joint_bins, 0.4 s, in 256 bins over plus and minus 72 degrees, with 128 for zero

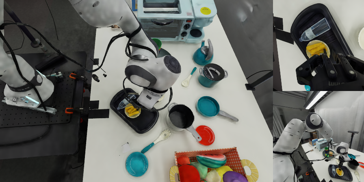R joints 14 36 -25 -117 13 135 62, 498 -119 41, -29 -5 -96, 94 16 -29, 24. Camera 459 -379 747, 4 45 -89, 100 -8 0

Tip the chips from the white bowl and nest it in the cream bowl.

129 128 127 128 128 128 128 1
